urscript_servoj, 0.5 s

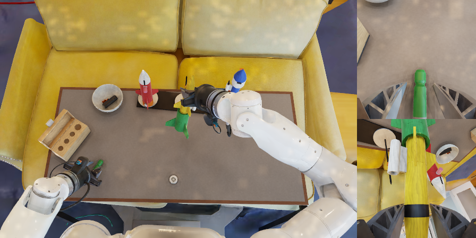R joints -17 -36 23 -118 -52 -37 48, 508 -22 534, 58 48 -65, -43 86 25, 30. L joints 148 -36 -114 -119 -40 26 -15, 319 313 244, 59 -27 -76, -43 -90 -1, 35. Camera -14 3 1459, 41 0 -91, 5 -100 2
servoj([-0.2950, -0.6370, 0.3988, -2.0550, -0.9070, -0.6543, 0.8300]) # right
rq_move(160) # right
servoj([2.5778, -0.6358, -1.9941, -2.0763, -0.6943, 0.4522, -0.2607]) # left
rq_move(144) # left

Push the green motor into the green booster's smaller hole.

rq_move(255) # right
servoj([2.7753, -0.8192, -2.1093, -2.0298, -0.6186, 0.0986, -0.4100]) # left
rq_move(142) # left
